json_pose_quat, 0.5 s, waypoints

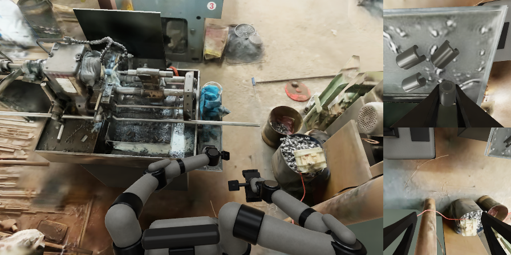R 216 -292 144, 13 7 -99, 99 0 13, 89. L 417 -130 -7, 5 7 -100, -99 13 -4, 20. Camera -38 -24 1223, 47 -3 -88, -6 -100 0
{"right": {"position": [0.216, -0.292, 0.144], "rotation": [0.020, 0.703, 0.707, 0.069], "gripper": 0.089}, "left": {"position": [0.417, -0.130, -0.007], "rotation": [0.043, -0.658, 0.752, 0.008], "gripper": 0.020}}

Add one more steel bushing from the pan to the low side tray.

{"right": {"rotation": [0.020, 0.704, 0.707, 0.069]}, "left": {"position": [0.417, -0.134, -0.018], "rotation": [0.039, -0.656, 0.754, 0.000], "gripper": 0.000}}
